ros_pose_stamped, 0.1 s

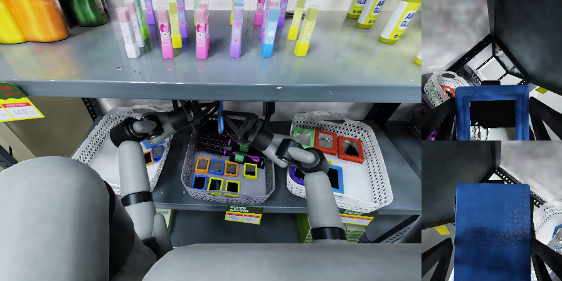R 503 25 184, 38 86 33, 63 3 -78, 77. L 539 46 210, 31 -92 26, -63 1 77, 73. Base. Camera 64 62 547, 70 0 -72, 0 -100 0
right_pose: {position: {x: 0.5031, y: 0.0248, z: 0.1841}, orientation: {x: -0.575, y: -0.053, z: -0.395, w: 0.714}}
right_gripper: {position: 0.0774}
left_pose: {position: {x: 0.5388, y: 0.0461, z: 0.2102}, orientation: {x: 0.599, y: -0.096, z: 0.368, w: 0.705}}
left_gripper: {position: 0.0727}
base: {forward: 0.0000, left: 0.0000, turn_left: 0.000}

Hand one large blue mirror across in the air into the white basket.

right_pose: {position: {x: 0.5035, y: 0.0249, z: 0.1829}, orientation: {x: -0.575, y: -0.053, z: -0.395, w: 0.714}}
right_gripper: {position: 0.0539}
left_pose: {position: {x: 0.5388, y: 0.0460, z: 0.2097}, orientation: {x: 0.601, y: -0.096, z: 0.367, w: 0.704}}
left_gripper: {position: 0.0552}
base: {forward: 0.0000, left: -0.0001, turn_left: 0.000}
